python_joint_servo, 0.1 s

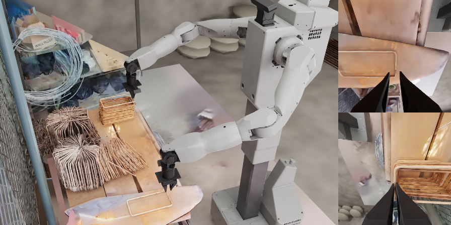R joints -75 -45 90 63 2 -12 77, 712 -355 152, -2 0 -100, 99 10 -2, 5. L joints 69 42 -88 -54 -2 12 71, 721 379 82, 0 0 -100, -100 0 0, 23. Torso joints -39. Base. Camera 1084 1523 1333, -25 -79 -56, -95 31 0
right.servo_j([-1.317, -0.792, 1.572, 1.102, 0.034, -0.212, 1.339])
right.gripper.move(0.005)
left.servo_j([1.211, 0.735, -1.538, -0.936, -0.028, 0.201, 1.236])
left.gripper.move(0.023)
torso.move(-0.039)
base.move(0.000, 0.000, 0.000)

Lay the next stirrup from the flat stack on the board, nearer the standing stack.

right.servo_j([-1.330, -0.798, 1.568, 1.111, 0.034, -0.217, 1.342])
right.gripper.move(0.000)
left.servo_j([1.226, 0.748, -1.532, -0.953, -0.029, 0.208, 1.246])
left.gripper.move(0.024)
